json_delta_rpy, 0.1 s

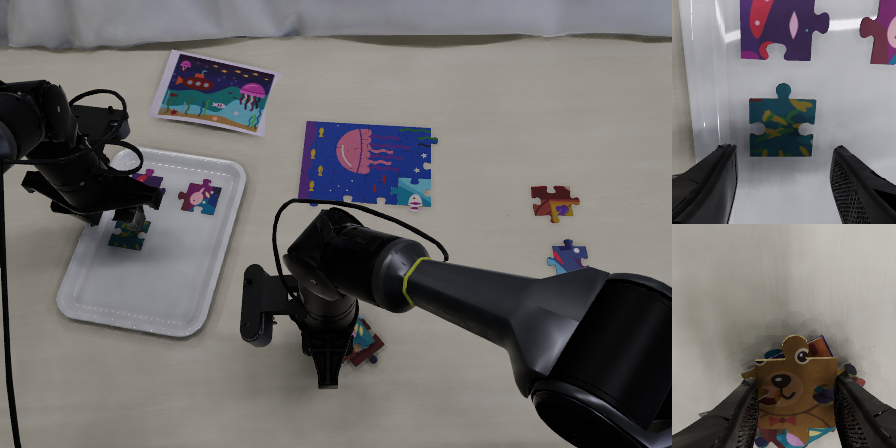R 239 12 42, 1 1 -100, 100 1 1, 39. L 382 283 56, 3 -7 -100, -17 -98 6, 53. Camera 4 -1 754, 47 0 -88, 1 -100 0

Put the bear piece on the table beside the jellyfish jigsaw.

{"right": {"rotation": {"roll": 0.2, "pitch": -0.2, "yaw": 0.1}, "grip": 0.33}}
